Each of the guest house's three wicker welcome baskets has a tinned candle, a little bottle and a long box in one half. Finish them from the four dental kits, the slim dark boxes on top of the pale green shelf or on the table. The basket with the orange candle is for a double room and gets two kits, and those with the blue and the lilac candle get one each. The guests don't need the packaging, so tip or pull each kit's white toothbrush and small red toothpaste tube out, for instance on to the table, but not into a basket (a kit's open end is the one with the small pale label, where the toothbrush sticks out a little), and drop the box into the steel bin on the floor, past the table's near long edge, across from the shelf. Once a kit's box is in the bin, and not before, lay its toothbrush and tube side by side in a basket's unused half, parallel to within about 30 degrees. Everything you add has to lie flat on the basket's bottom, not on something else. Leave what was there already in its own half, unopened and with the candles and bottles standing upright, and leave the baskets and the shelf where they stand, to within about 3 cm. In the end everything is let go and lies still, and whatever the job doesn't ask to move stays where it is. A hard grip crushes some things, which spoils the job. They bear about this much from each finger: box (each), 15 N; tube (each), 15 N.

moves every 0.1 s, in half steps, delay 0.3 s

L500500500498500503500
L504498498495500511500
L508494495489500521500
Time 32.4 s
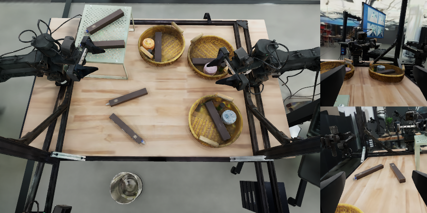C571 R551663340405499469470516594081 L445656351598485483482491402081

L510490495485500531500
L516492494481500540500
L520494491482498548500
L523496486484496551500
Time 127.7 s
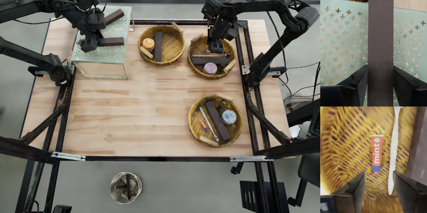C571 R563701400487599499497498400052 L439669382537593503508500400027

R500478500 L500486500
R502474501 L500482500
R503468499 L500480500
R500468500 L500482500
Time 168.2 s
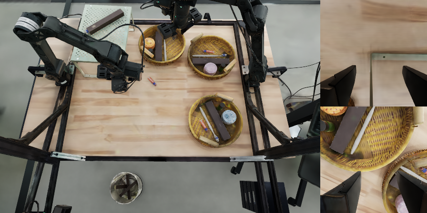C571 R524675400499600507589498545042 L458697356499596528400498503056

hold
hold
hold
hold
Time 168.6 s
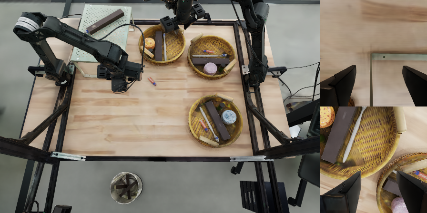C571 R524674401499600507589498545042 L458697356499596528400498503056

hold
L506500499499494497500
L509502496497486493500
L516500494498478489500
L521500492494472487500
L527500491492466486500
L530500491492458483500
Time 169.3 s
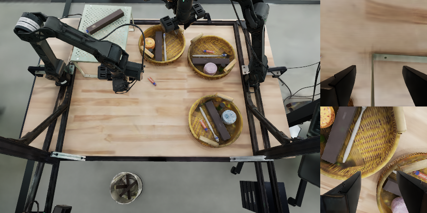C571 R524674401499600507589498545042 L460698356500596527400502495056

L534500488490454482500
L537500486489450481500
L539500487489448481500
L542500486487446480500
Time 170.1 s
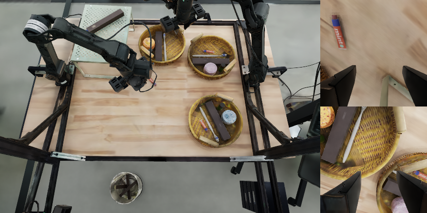C571 R524674401499600507589498545042 L473698351510598518427519435056

L544500487482446484500
L539498487481448485500
L538496489483450486500
L535498489483454489500
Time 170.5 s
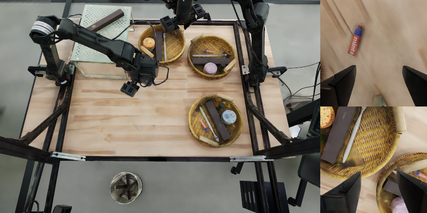C571 R524674401499600507589498545042 L482698349516598513461518410056

L533498493483458489500
L529498492485462490500
L525498495488468492500
L519500496490474494500
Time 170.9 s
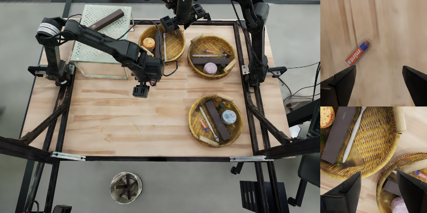C571 R524674401499600507589498545042 L489698347522597507497508400056

L515498495492482495500
L508500495494490498500
L504500498
hold
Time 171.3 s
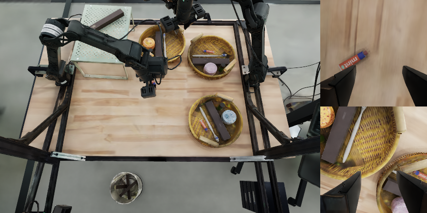C571 R524674401499600507589498545042 L493698346525597506512503401056

hold
hold
hold
hold
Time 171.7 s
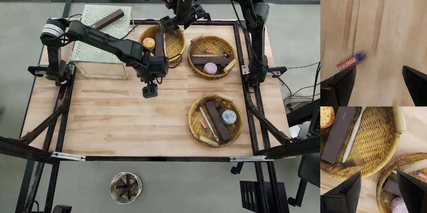C571 R524674401499600507589498545042 L493698346525597505514501401056

hold
R515500529502510501500
R552500585502530501500
R586500626500544500500
R580498608500538500500
R540498549500518500500
R508498510
hold
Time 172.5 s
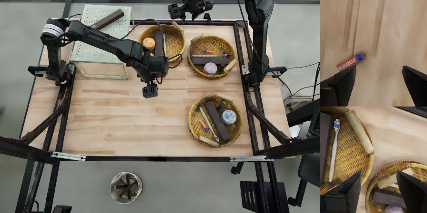C571 R538675421500600508598498522042 L493698346525597505514501401056

hold
hold
hold
L500502500502502501500
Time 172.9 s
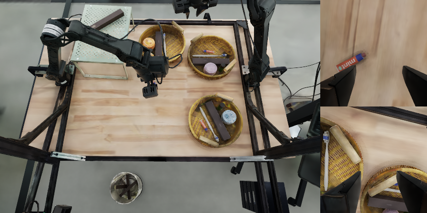C571 R539674422500600508598498521042 L493698346524597505513502401056

L498502503505508503500
L501502510509518508500
L502502515513528513500
L500500519515536517500
L498500522517542518500
L497500524518548521500
L496502526517552525500
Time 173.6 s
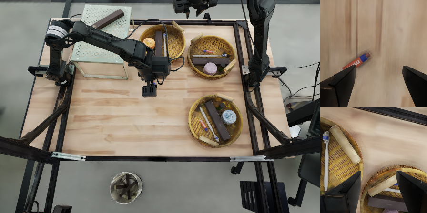C571 R539674422500600508598498521042 L493698348517598508496509400056

L496498526516552527500
L493498526513552527500
L494498525510550525500
L493498522508548524500
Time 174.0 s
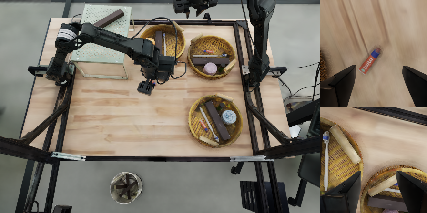C571 R539674422500600508598498521042 L492699353505599515460515410056

L492496521507542523500
L493496519504534519500
L494498513502526515500
L497498508501516510500
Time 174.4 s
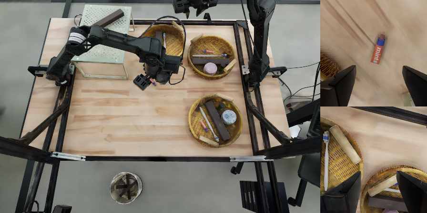C571 R539674422500600508598498521042 L491698357493598520430510429056

L501498503502506504500
hold
hold
hold
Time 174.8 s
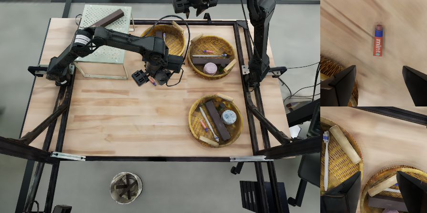C571 R539674422500600508598498521042 L490698359488597522422504438056

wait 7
L497484519498490496500
L485440569492464486500
L462388623488434474500
L434356655489414465500
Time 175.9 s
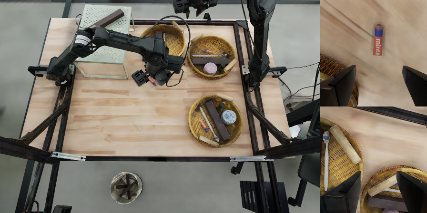C571 R539674422500600508598498521042 L490697360488597522423505437056

L411356650489412465500
L406378621492424469500
L432422570495450478500
L469468526496478491500
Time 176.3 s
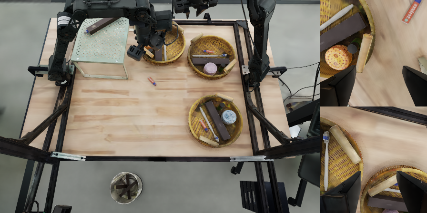C571 R539674422500600508598498521042 L479671388501599513468513406056

L493494503
hold
hold
hold
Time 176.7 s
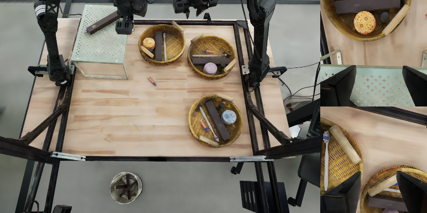C571 R539674422500600508598498521042 L470661397508599511491512401056

hold
L491498506499496497500
L469488526499480490500
L438478548497458482500
L410472559497442475500
L393474560497434472500
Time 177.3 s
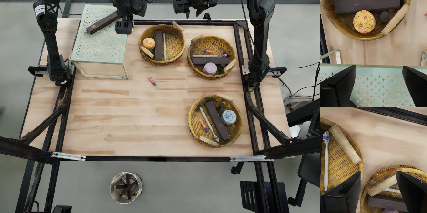C571 R539674422500600508598498521042 L468661399510599511496512401056

L390482551496434469500
L398488537498438470500
L418494521499450476500
L449496510500470486500
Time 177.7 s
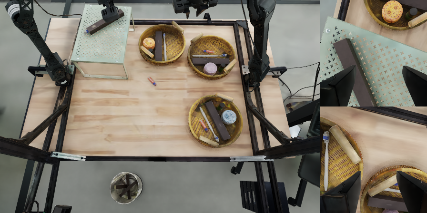C571 R539674422500600508598498521042 L445655411524595518545505411056

L479500503500488496500
L496500500
hold
hold
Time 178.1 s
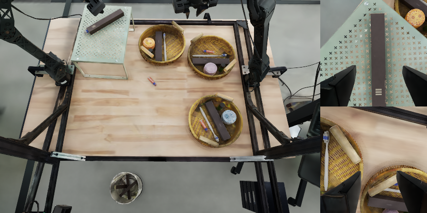C571 R539674422500600508598498521042 L436654413529593523561501421056

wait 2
R490504494502498501500
R461512475504492500500
R425522450507484500500
R395530423512478500500
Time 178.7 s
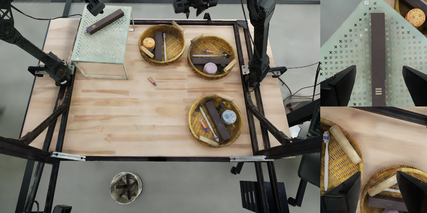C571 R538675422500600508598498521042 L436654413528593523561501421056

R376538393515472502500
R370542365518470505500
R375546342519468507500
R390544330517470511500
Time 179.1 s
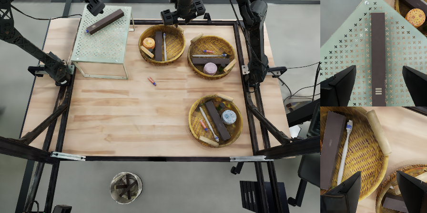C571 R519680407498599515594496535042 L436654413528593523561501421056

R412542330512472510500
R436536343510474511500
R458528376508480510500
R477518421506488506500
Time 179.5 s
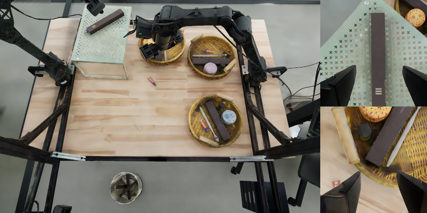C571 R497690374488596525584496554042 L436654413528593523561501421056

R491506470
hold
hold
hold
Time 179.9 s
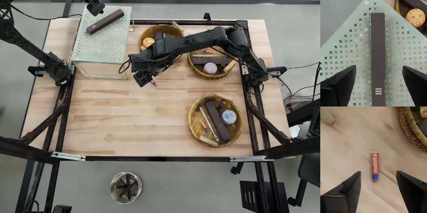C571 R491694357481594528578497562042 L436654413528593523561501421056

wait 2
R500522500500500500495
R500542500500500500495
R500560500500500500492
R498568499500500500494
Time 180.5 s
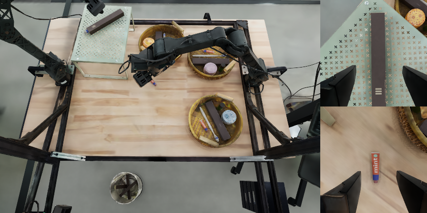C571 R491695357481594528578497562041 L436654413528593523561501421056

R500562500
R499552502
R499538502
R500528500
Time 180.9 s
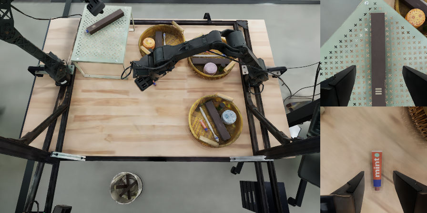C571 R491707357481594528578498562033 L436654413528593523561501421056

R502516501
R500508500
R500502500500500500495
R500502500500500500495
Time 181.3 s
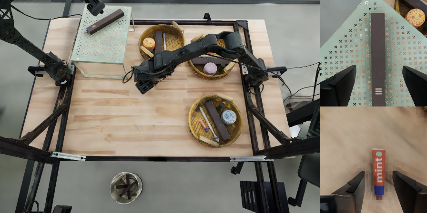C571 R491713357481594528578498562033 L436654413528593523561501421056

R500502500498500499491
R501500498498500499491
R502502501500500500491
R500502500500500500491
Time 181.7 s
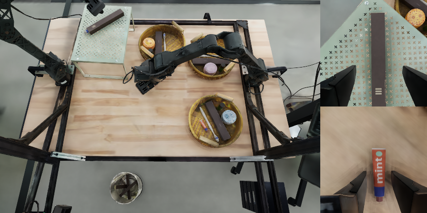C571 R491713357481594528578498562026 L436654413528593523561501421056

R501500498500500500491
R501498498500500500494
hold
hold
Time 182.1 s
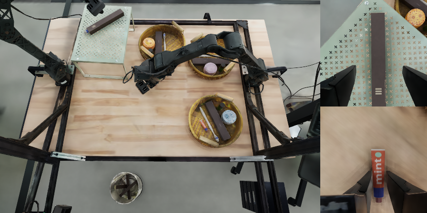C571 R491713357481594528579498562014 L436654413528593523561501421056

hold
R500486500
R500474500
R499450502
R497434501
R497424501
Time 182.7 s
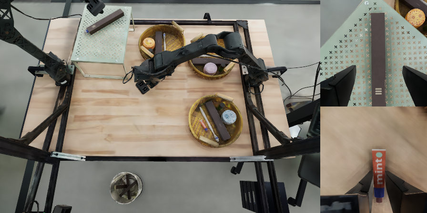C571 R492711357482594528578497562014 L436654413528593523561501421056

R500424500
R499424502
R499424502
R500454500
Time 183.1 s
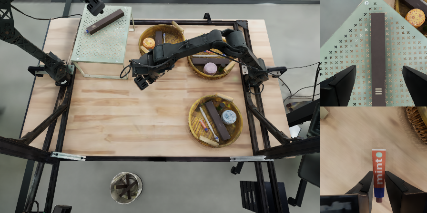C571 R491696357481594528578497562014 L436654413528593523561501421056

R500484500
hold
hold
hold
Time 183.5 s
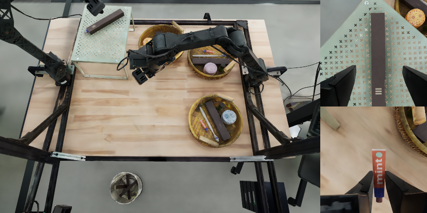C571 R491688357481594528578497562014 L436654413528593523561501421056

hold
R500498519500506500500
R507492566500522500500
R521484630500542500500
R541480678500558500500
R559476697500566500500
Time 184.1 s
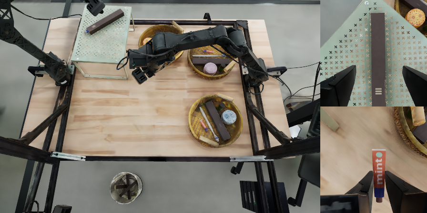C571 R491688361483594528581497558014 L436654413528593523561501421056

R578476694499568502500
R586476674500564500500
R579482633500552500500
R554486579502532501500
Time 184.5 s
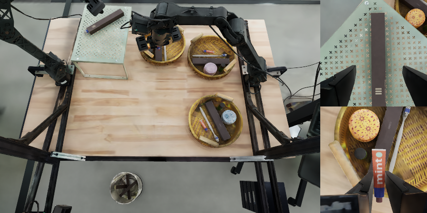C571 R502684399497594533598497518014 L436654413528593523561501421056

R524496529500512500500
R504498505
hold
hold
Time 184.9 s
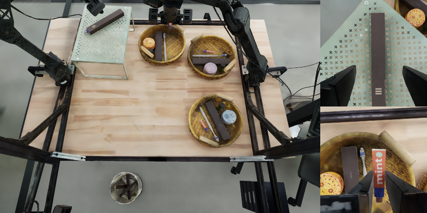C571 R514681418505594534600497492014 L436654413528593523561501421056

hold
R499512502 L502510501500500500495
R497524501 L503518502498500499495
R497532501 L505524503500498500491
R497524501 L505516503501498498492
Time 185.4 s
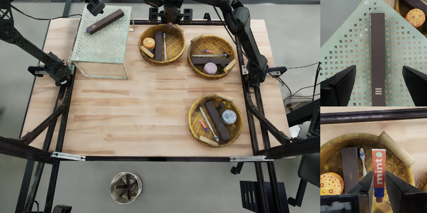C571 R514681417505594533600497493014 L436655413528593523561501421055

R497522501 L503518502500498500495
R497524501 L503518502
R496530502 L503520502
R496530502 L503520502
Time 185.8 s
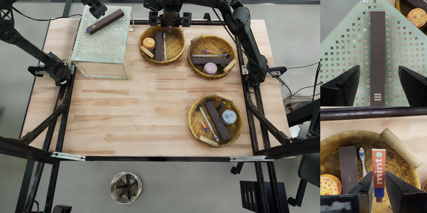C571 R513687417505594533600497493014 L437659414529593523562500422045

R497528501 L503520502
R497528501 L503518502
R496530500 L503518502500498500500
R497530501 L503520502
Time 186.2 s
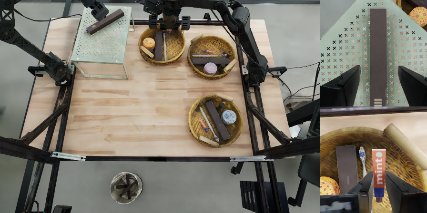C571 R513693418505594533600497493014 L438662414529593523562500422045

R497530501 L502520501
R497528501 L502516501
R499528502 L502518501
R500528500 L502518501
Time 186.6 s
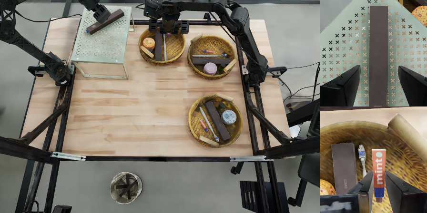C571 R512698418505594533600497493014 L439666414528593523563500422045

R500530500 L502518501
R500528500 L500516500
R500526500 L500518500
R500528500 L500520500
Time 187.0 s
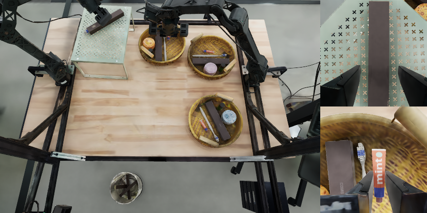C571 R512704418505594533600497493014 L439669415528593523563500422045

R502520501 L500514500
R500516500 L500512500
R500516500 L500514500
R500510500500498500506 L498510499500498500495
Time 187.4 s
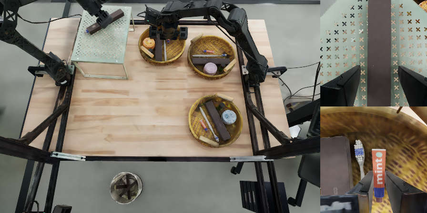C571 R513709418505594533600497493014 L439673415528593523563500422045

R500504500500498500506 L498504499500498500495
L500500500500500500491
L500500500500500500491
L500500500500500500491
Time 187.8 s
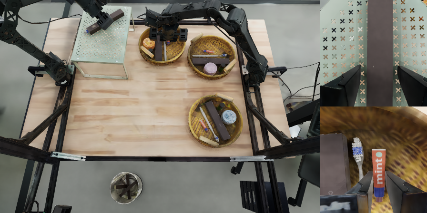C571 R513711417505594533600497494018 L439674414528593524564500423041

L499500502500500500491
L500500500500500500491
L500500500500500500494
hold
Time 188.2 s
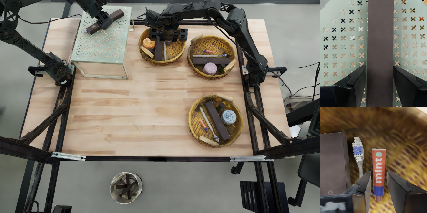C571 R512711417505594533600497494019 L439674414528593524564500423029

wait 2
R500490500 L500494500500500500506
R502482501 L500490500
R500472500 L500490500
R498470499 L500492500
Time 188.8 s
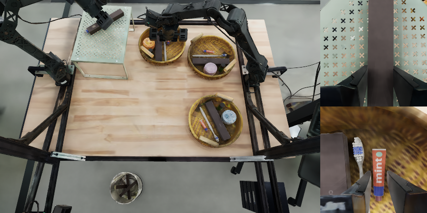C571 R512711417505594533600497494019 L439674415528593524564500423027

R498468499 L500494500
R498470499 L500494500
R500472500500500500540 L500492500
R500470500500500500540 L500490500
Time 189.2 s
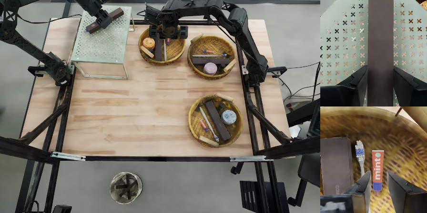C571 R512705418505594533600497494019 L439672415528593524564500423027

R500468500500500500532 L500492500
R500470500500500500513 L500492500
R499478502 L502494501
R499480502 L500492500
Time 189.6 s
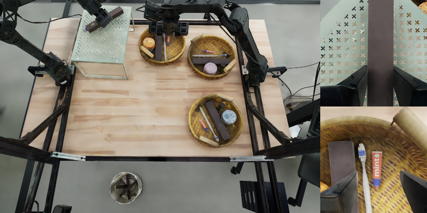C571 R512699418505594533600497494059 L439671415528593524564500423027

R500478500 L500492500
R501478498 L500490500
R500478500 L500492500
R499480502 L500492500
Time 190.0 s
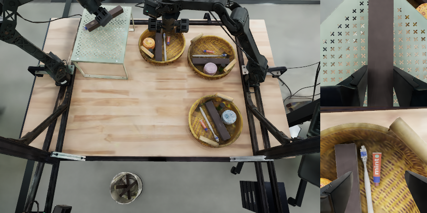C571 R512694418505594533600497494063 L439669415528593524564500423027

R499480502 L500494500
R500486500 L502494501
R500490500 L500496500
R498490499 L500494500
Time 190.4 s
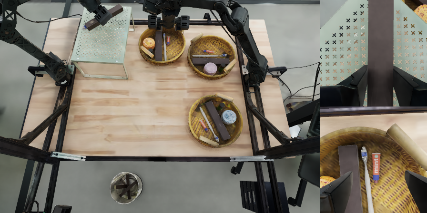C571 R512690418504594533600498494063 L439667415528593524564500423027

R500490500 L500494500
R500490500 L500494500
R500492500
R500490500 L500496500
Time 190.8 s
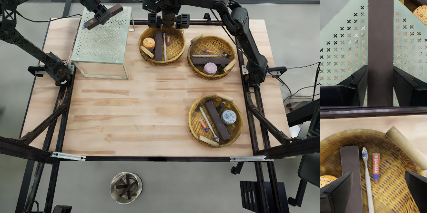C571 R512688418504594533600498494063 L439666415528593524564500423027

R500490500 L501496498
R500490500 L500496500
R500490500 L500496500
R500492500 L500496500
